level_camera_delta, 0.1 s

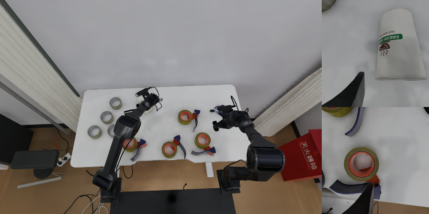R 333 944 383, -3 98 19, 98 0 20, 89. L -117 1067 598, -25 90 36, 83 2 55, 106. Camera 1180, -2 88 47, 100 2 0

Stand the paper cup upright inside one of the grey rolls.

R500500500500500500501 L484553525501500499501
